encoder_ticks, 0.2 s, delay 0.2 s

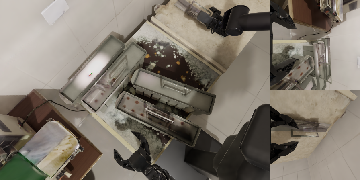R joints 94 -100 -61 -89 -75 31 -42, 443 -691 127, 48 -68 -56, -2 -64 77, 48. L joints 24 21 19 -159 52 71 24, 382 232 230, 82 -11 -56, -13 -99 0, 103. Camera 341 192 1065, 16 -21 -96, -79 -62 0
3120,906,1356,1037,1198,2399,1575,48,2324,2291,2265,235,2642,2856,2320,103

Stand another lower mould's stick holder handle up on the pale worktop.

3042,1004,1312,869,1183,2523,1609,48,2324,2291,2265,235,2642,2856,2320,103
